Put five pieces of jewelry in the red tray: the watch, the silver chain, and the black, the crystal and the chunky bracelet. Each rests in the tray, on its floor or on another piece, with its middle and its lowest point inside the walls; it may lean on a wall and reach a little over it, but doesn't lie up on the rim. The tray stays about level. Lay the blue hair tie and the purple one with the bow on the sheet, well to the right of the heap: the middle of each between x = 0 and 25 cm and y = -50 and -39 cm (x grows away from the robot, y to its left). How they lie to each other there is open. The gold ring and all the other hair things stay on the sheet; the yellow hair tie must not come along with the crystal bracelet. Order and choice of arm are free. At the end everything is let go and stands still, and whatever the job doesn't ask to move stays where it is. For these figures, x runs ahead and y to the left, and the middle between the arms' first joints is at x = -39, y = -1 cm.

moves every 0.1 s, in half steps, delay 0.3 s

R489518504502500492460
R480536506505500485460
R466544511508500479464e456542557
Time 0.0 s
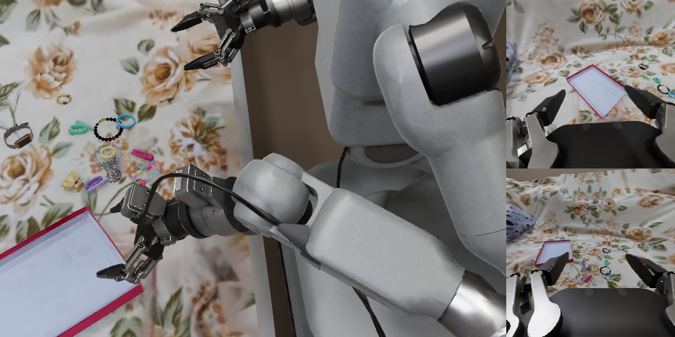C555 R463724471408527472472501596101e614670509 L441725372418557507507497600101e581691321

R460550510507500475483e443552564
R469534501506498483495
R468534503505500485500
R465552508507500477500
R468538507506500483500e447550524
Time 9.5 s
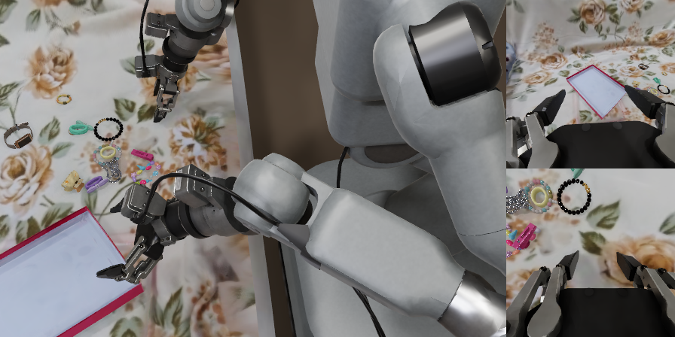C555 R447787489464593496490500600066e520674559 L441725372418557507507497600101e581691321

R500498500500500500488
R500498500500500500488
R498498499500500500488
R498498499500500500488
R498498499500500500488
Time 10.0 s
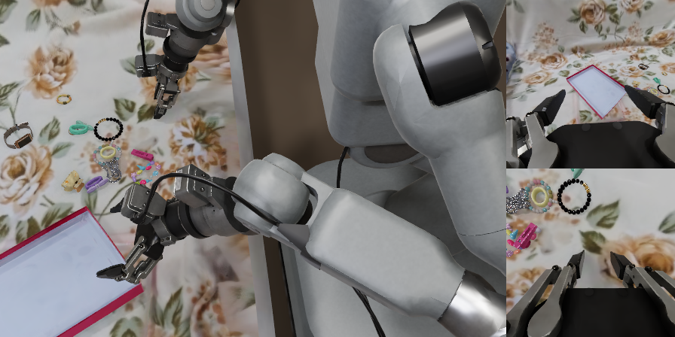C555 R447787489464593497491500600046e520673560 L441725372418557507507497600101e581691321

R498498499500500500488
R498498499500500500488
R498498499500500500488
R500498500500500500488
R500500500500500500489
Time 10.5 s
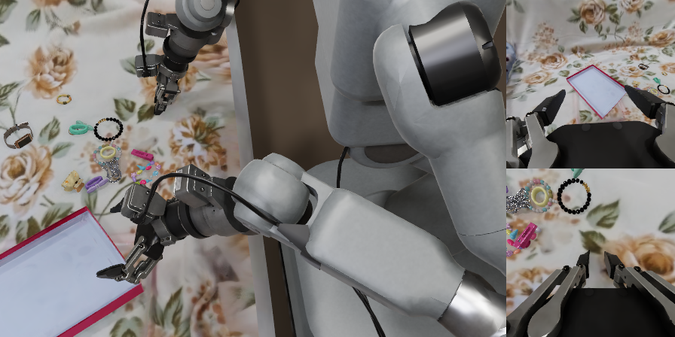C555 R447787490465593497491500600026e520673560 L441725372418557507507497600101e581691321

R500500500500500500491
R499500502500500500494
R499500502500500500495
hold
hold
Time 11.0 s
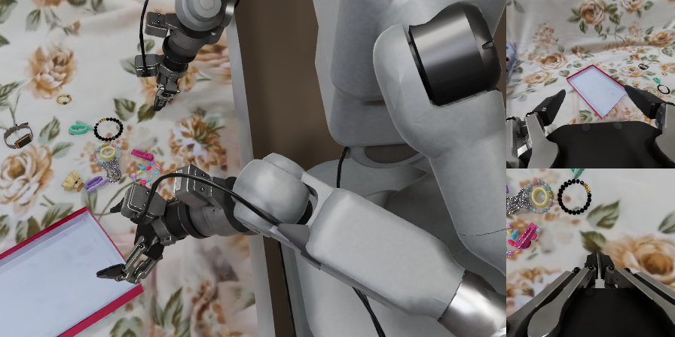C555 R447787489465593497491500600007e520673560 L441725372418557507507497600101e581691321

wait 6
R500484500
R500466500
R511472492499500502540
R520488485499500502540
R529498485500500500540
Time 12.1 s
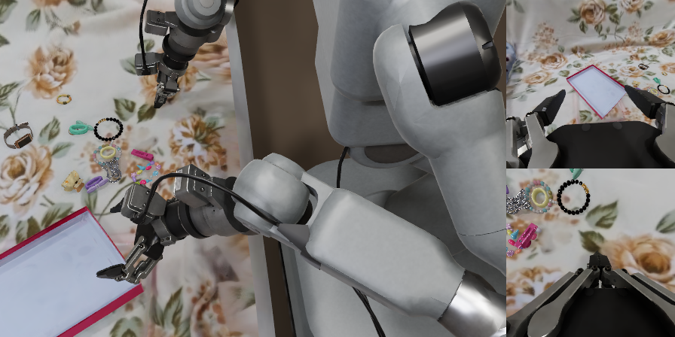C555 R447785490465594497491500600000e520673560 L441725372418557507507497600101e581691321

R526500488501498498540
R519500491499498497540
R513506495498500499540
R512512497500500500524
R513516495500500500511
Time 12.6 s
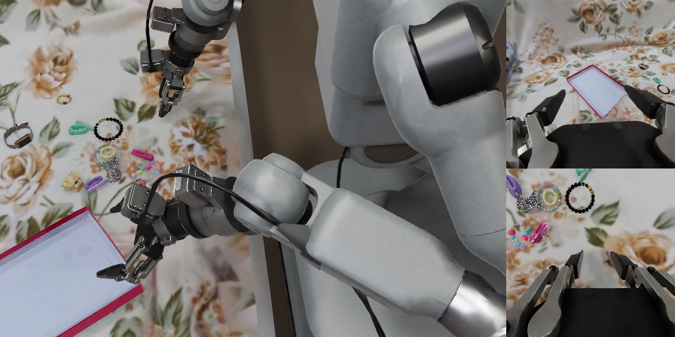C555 R451782488464593497491500600060e521671561 L441725372418557507507497600101e581691321

R511518494
R510512498
R507506499
R504504500
R504504500
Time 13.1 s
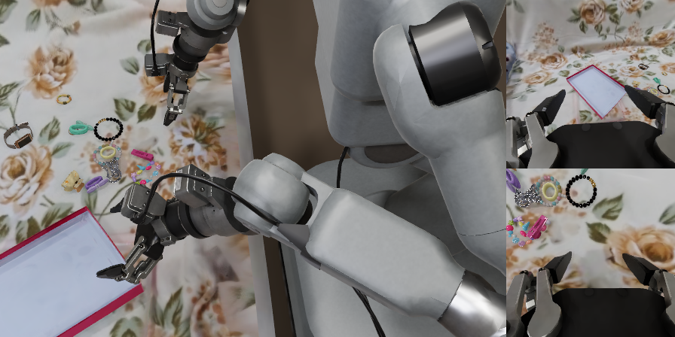C555 R452784487464593496491500600092e522672561 L441725372418557507507497600101e581691321

R504502500
R504502500
R503502499
R504502497
R505502498
R504502500
R503502499
R503502499
R505502498
R505502498
R503502499
R503502499
R504502500
R505502498
R504502497
R503502499
R504502500
R504502500
R503502499
R504502497
R504502497
R504502497
R505506498
R507510499
R505512498
R505510498
R503510499
R503510499
R503510499
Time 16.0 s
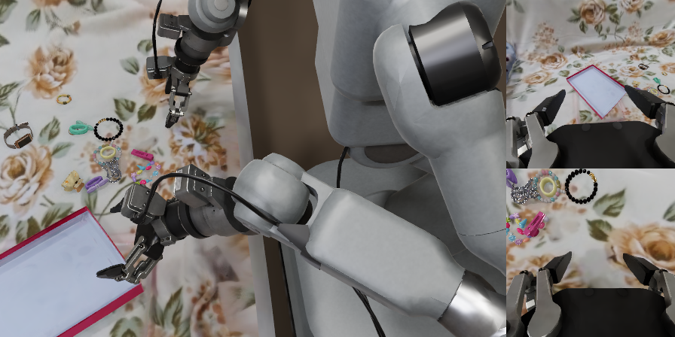C555 R453786487464593496491500600092e522673560 L441725372418557507507497600101e581691321

R503510499
R504510500
R504510500
R505510498
R503510499
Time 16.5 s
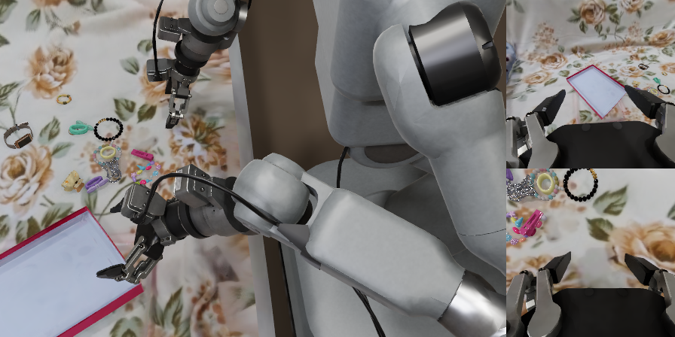C555 R453788487464593496491500600092e522674560 L441725372418557507507497600101e581691321

R503510499
R503510499
R500500500
R500500500
hold
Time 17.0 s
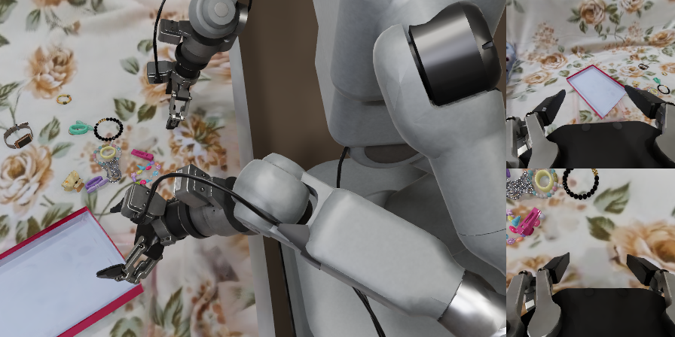C555 R453789487464593496491501600094e522675559 L441725372418557507507497600101e581691321

hold
hold
R504498502500500500494
R505494503500500500494
R505492503500500500488
R504492500500500500488
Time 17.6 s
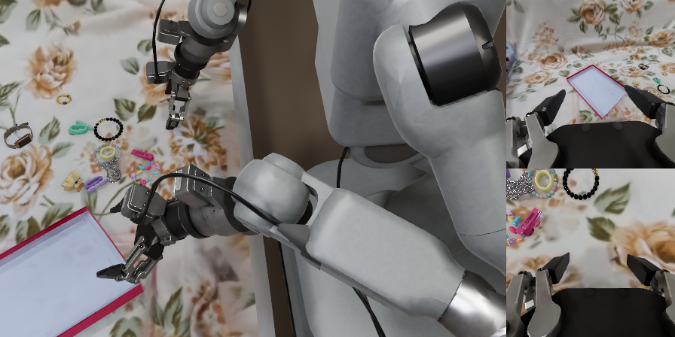C555 R453789487464593496491501600093e521675559 L441725372418557507507497600101e581691321

R503494499500500500488
R504494497500500500488
R503494499500500500488
R503494499500500500488
R503494499500500500488
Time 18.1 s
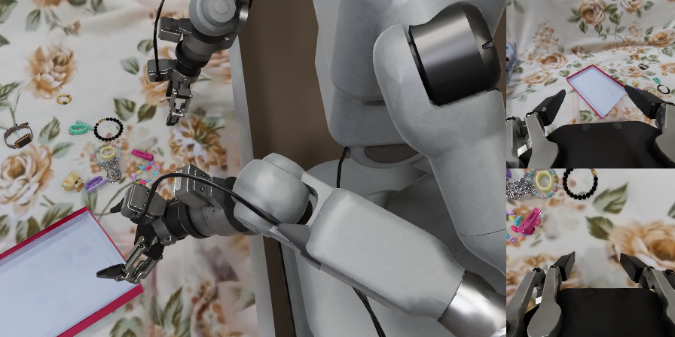C555 R454788487464593497491500600076e522674560 L441725372418557507507497600101e581691321

R503496499500500500488
R503498499500500500488
R503498499500500500488
R501498498500500500488
R501498498500500500488
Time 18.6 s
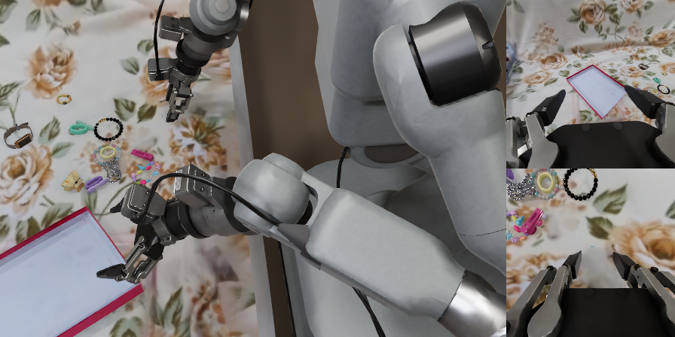C555 R454787487464593497491500600055e522673560 L441725372418557507507497600101e581691321

R501498498500500500488
R501498498500500500488
R501498498500498500488
R502498496498498499494
R501498498497500501494
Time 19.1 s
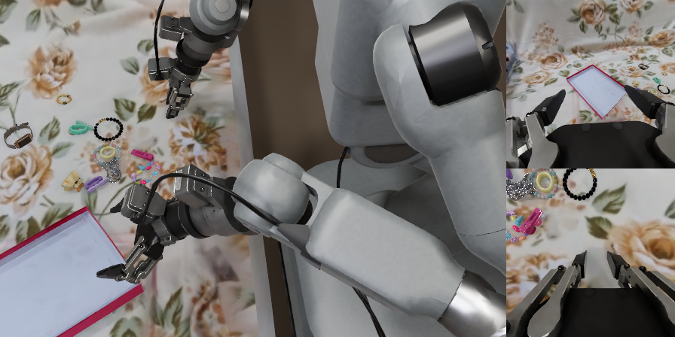C555 R454787487465593497491500600038e522673560 L441725372418557507507497600101e581691321

R500498500499500502494
R501498498500500500504
hold
hold
hold
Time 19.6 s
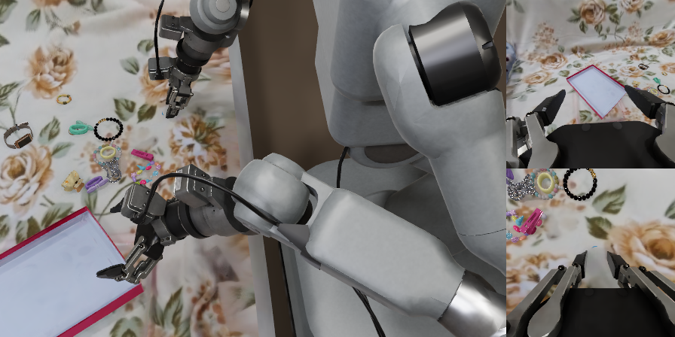C555 R454787487464593497491500600038e522673560 L441725372418557507507497600101e581691321

hold
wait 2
R500478500
R500458500
R496448500
R496452498
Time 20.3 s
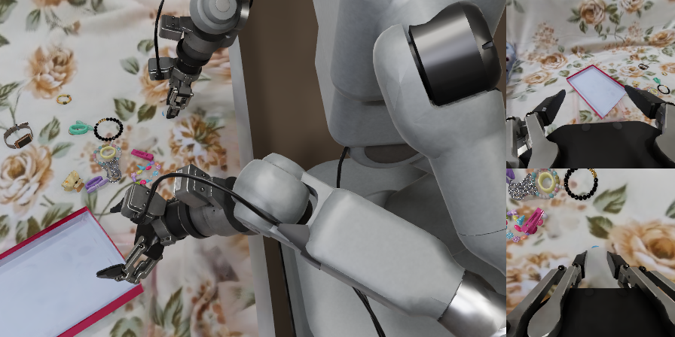C555 R454786487465594496491500600038e522672560 L441725372418557507507497600101e581691321

R498472499
R498490499
hold
hold
hold
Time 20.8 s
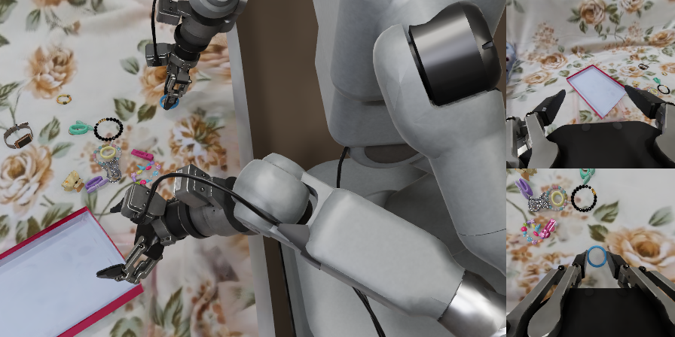C555 R454777487465593496491501600038e522668563 L441725372418557507507497600101e581691321

R483500517 L501514521499504497479
R465498532 L502526538496510494479
R447498548 L501536554495514491484e448500474
R442498552 L501540558495514491495e437498470
R439498555 L502542561494516489500
R461500537 L502526538497510492500
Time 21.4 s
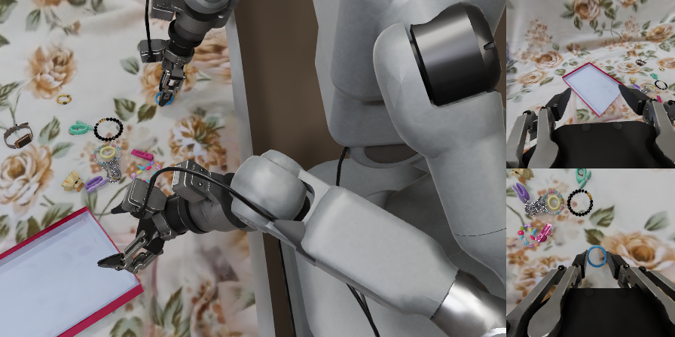C555 R450776490465594496490501600038e522666563 L441729377421560510511499599082e578693321

R463500536 L497522539498508495500e454498485
R454500540 L502536552495512491500e441500484
R438498557 L502542561493518490500
R456498541 L501528540496512494500
R460498539 L501526540498510495500
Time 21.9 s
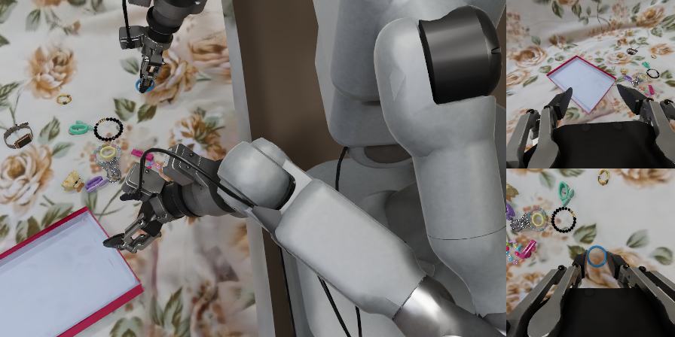C555 R440776498465594495490501599038e521664564 L442736388426566515520500598080e567694317

R452500541 L501536554497512492500e431500492
R439498555 L502542561494514489500e414496491
R460500539e481490498 L498526537494512495500
R460500539e478488499 L498526541495512496500
R454500542 L502538552495514491500
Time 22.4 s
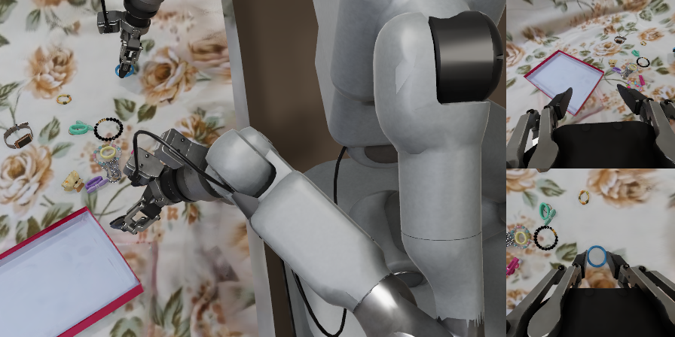C555 R428776509465594496490501600038e519663564 L443745401433571521531501595080e554696317

R441498556 L502542561496514489500e414496508
R461502537 L498526537496510494500
R467516533 L499526539495512496500
R466530530e472506489 L502538552495514491500
R463536540e465506486 L504544562494516489500e414492524
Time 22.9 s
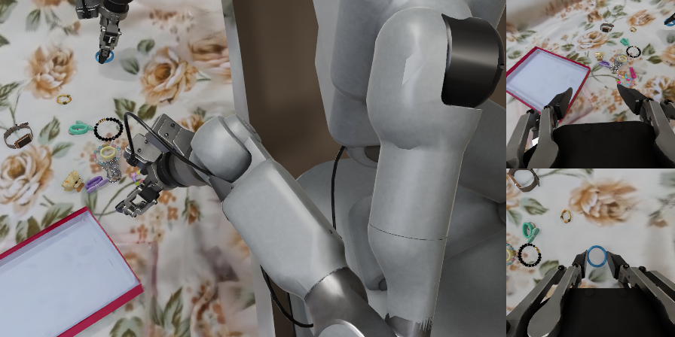C555 R416775519465594496490501599038e514663562 L443754414442577525542502591080e537696318

R474524532 L497526534494510495500e431484512
R490522517 L496526536495510496500
R497528505 L501536549494512493500
R501534503 L502544561493514490500e424492539
R503526504e483496494 L498528537496510494500e434480522
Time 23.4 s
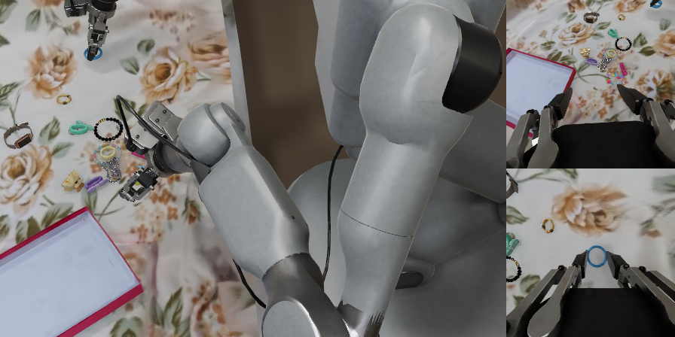C555 R408781526465593496491500600038e508664560 L444762426450582528552503585080e520695323

R503514504e485486499 L494524528495510496500
R499502506 L501528536494510493500
R501500507 L504528539496510494500e448486531
R503502504 L500522529497508496500e448476522
L496518518495506496500
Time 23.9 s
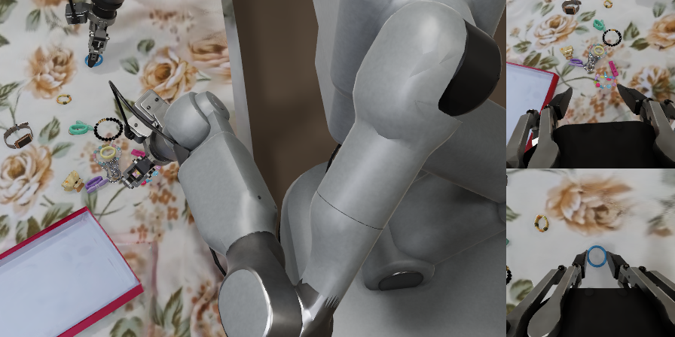C555 R407786526465593496491501600038e505665558 L444769436458586530560502580080e508694329

Re489486499 L499512513
Re487484500 L499510513498504499500e464476510
L501510512e458466509
L498508510498504499500
L499510511499504497500
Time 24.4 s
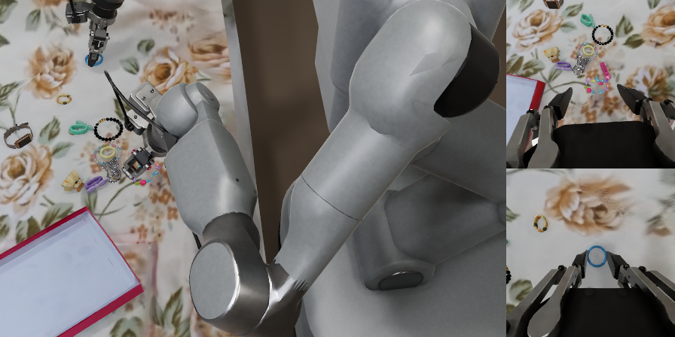C555 R407785526465593496491501600038e504663559 L445775444464588530565500576080e498691336

L499510511499504497500e466474515
L499510511e457464517
Re489488499 L496504505
Re489488499
Le489490504
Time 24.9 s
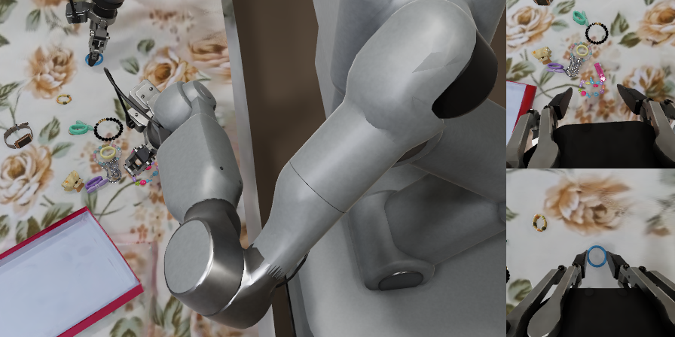C555 R408786527465593496491500600038e504662559 L445777448467589531567499574080e490685338

Le490490502
hold
hold
hold
L497506496498502499500
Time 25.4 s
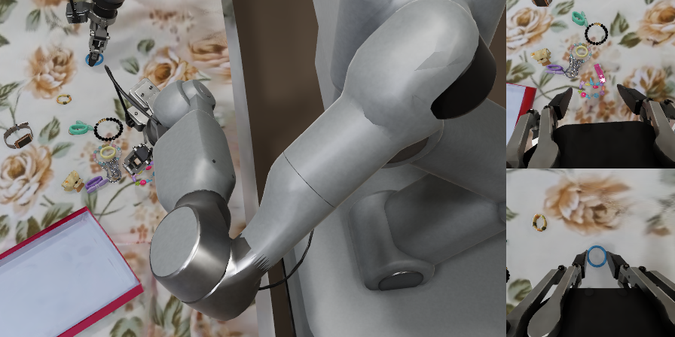C555 R408786527465593496491500600038e503661559 L445777448467589531567500574080e486682340

L498512495
L498514495e477474507
L498514495e473468510
L495514491
L499516493
L501514498
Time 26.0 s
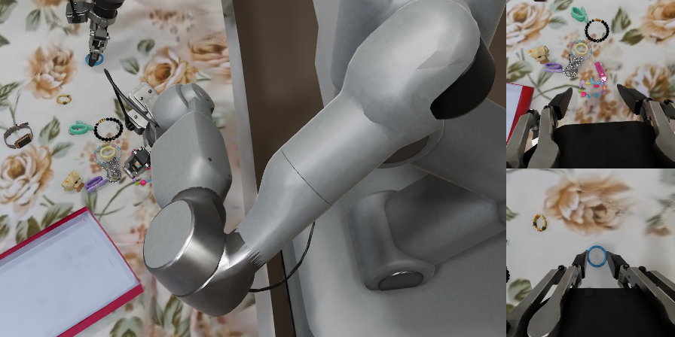C555 R408786527465593496491500600038e503661559 L445779448467589531568499574080e485680340

L502516501e483484512
L503518499e481482513
L498516495
L500512496
L500510500
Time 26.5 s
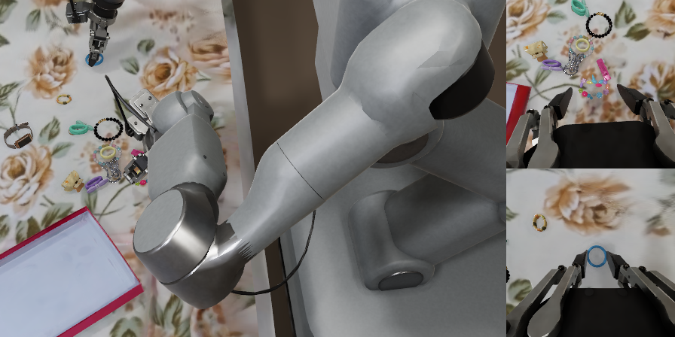C555 R408786527465593496491500600038e503661559 L445783447467589531568500573080e482677342

L504514502
L504514502e493496510
L504512502e491492509
L500508500
L501508498
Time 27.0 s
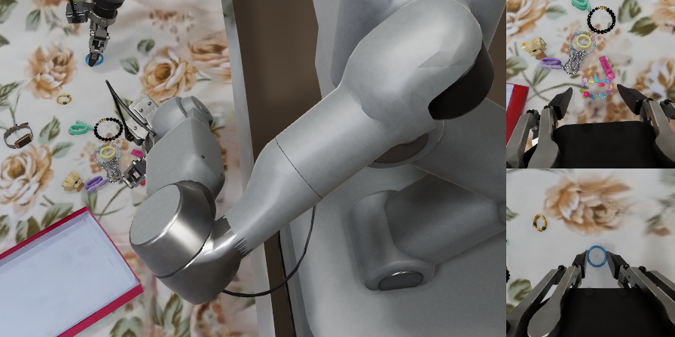C555 R408786527465593496491500600038e503661559 L444786446467589530568500573080e480676343

L500508500
L502508501
L504508502
L504508502
L504510502
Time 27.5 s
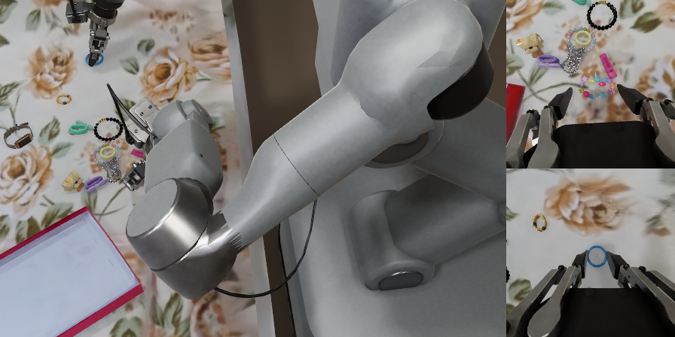C555 R408786527465593496491500600038e503661559 L444788446467589530568501573080e479675344

L504510502
L500500500
L500500500
L500498500
hold
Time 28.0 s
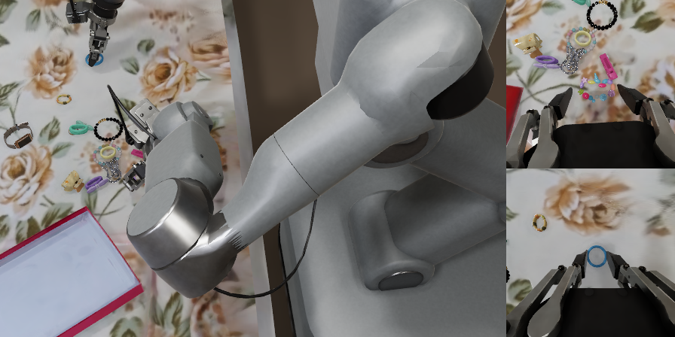C555 R408786527465593496491500600038e503661559 L443789447466589531568500573080e479676345

L499494502502500501494
L499490502502498501494
R500500500500500500515 L500492500502498501488
R500500500500500500515 L501496503500500500488
R500500500500500500512 L500498500500500500488
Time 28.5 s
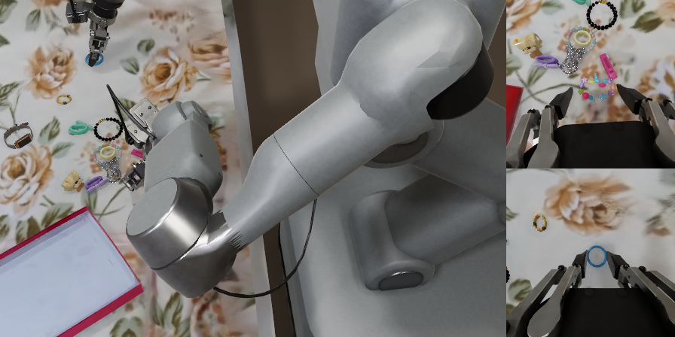C555 R408786527465593496491500600038e503661559 L444788446467589530568500573077e479676345

L499498502500500500488
L500498500500500500488
L500498500500500500488
L499498502500500500494
L500498500500500500494
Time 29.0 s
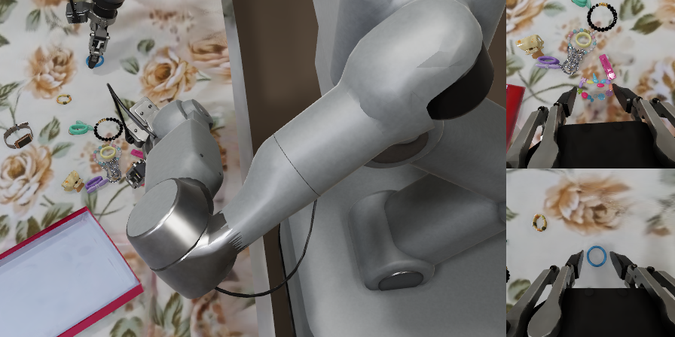C555 R408786527465593496491500600052e503661559 L444788446466589530568500574065e479676345

R500476500 L500478500500500500494
R500450500 L500456500500500500504
R495440497 L498446504
R494442493 L500448504
R496466494 L500470504
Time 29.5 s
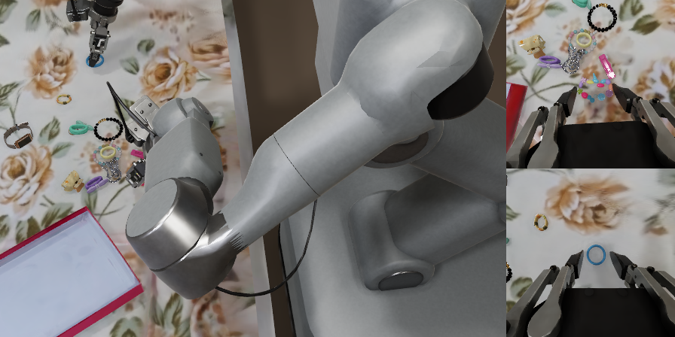C555 R408783527465594497491500600052e503659559 L444786446467589530567501574064e479675344

R497488496e496488503 L498488504
Re494492499
hold
hold
hold
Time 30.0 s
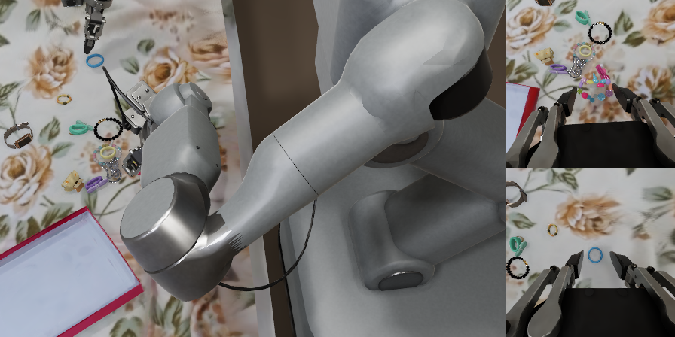C555 R407774527465593496491500600052e505655562 L443778447466589530567501574064e479671341

R504500478500496500494 L491494481500498500500
R507500457500492500494 L482488458500494500500
R510502436500488500489 L472484443500490500500
R510502427499488502492 L471484440502490501500
R512502426499488502495 L470484437502490501500
R513504429500486500500 L470486437500490500500e511466463
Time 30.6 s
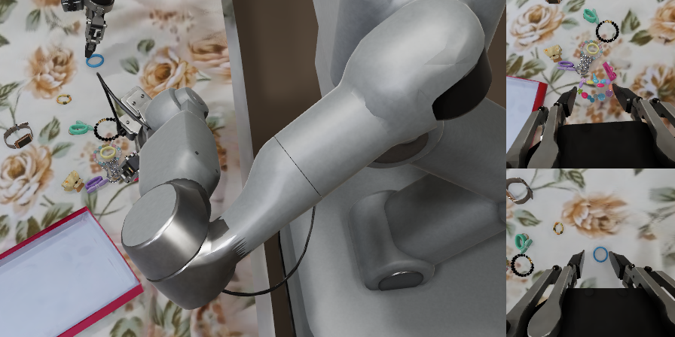C555 R408774522465593495488500599046e504655561 L441777441465589529565501576064e480669338

R514506427500486500500 L468486436500490500500e510464465
R514504427500486500500 L469488435500492500500
R511502452500492500500e480496491 L481496456500494500500
R510502454500492500500e478494490 L481498456500494500500
R508502444502488501500 L477498445500492500500
